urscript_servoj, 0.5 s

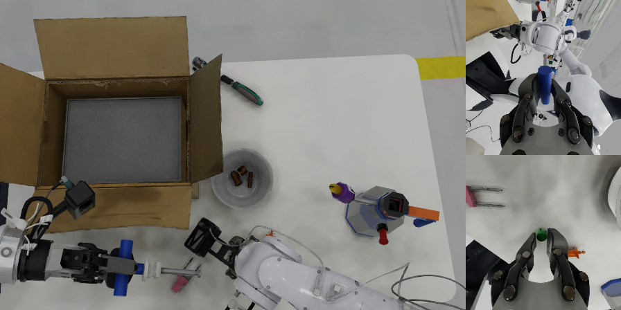R joints -37 -72 23 -93 -58 11 73, 320 9 24, 17 22 -96, 79 -61 0, 18. L joints 37 -17 -47 -103 -58 3 -73, 304 170 318, -15 -95 -28, 14 -30 94, 19. Camera 302 16 970, 24 -2 -97, -6 -100 0
servoj([-0.6474, -1.2653, 0.4004, -1.6181, -1.0074, 0.1926, 1.2698]) # right
rq_move(214) # right
servoj([0.6401, -0.2933, -0.8176, -1.7948, -1.0053, 0.0503, -1.2726]) # left
rq_move(211) # left

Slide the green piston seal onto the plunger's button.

servoj([-0.6423, -1.2045, 0.4348, -1.7614, -0.9805, 0.1910, 1.3004]) # right
rq_move(255) # right
rq_move(255) # left
